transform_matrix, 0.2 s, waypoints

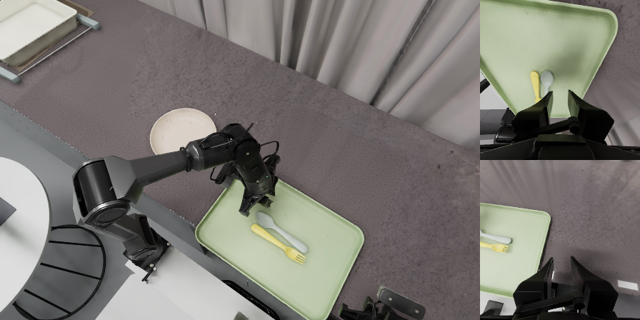R 165 -233 91, 62 10 -77, 16 -99 0, 29. L 246 79 85, 5 -34 -94, 100 6 3, 26. Camera -14 -10 802, 38 26 -89, 55 -83 0
right matrix: 0.764 0.164 0.624 0.165 0.127 -0.986 0.104 -0.233 0.632 0.000 -0.775 0.091; gripper: 0.029
left matrix: -0.050 0.997 0.052 0.246 0.937 0.064 -0.342 0.079 -0.345 0.031 -0.938 0.085; gripper: 0.026

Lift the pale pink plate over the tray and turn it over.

right matrix: 0.765 0.164 0.623 0.165 0.127 -0.986 0.104 -0.233 0.632 -0.001 -0.775 0.092; gripper: 0.030
left matrix: -0.056 0.969 0.242 0.258 0.954 0.123 -0.272 0.163 -0.293 0.216 -0.931 0.088; gripper: 0.027
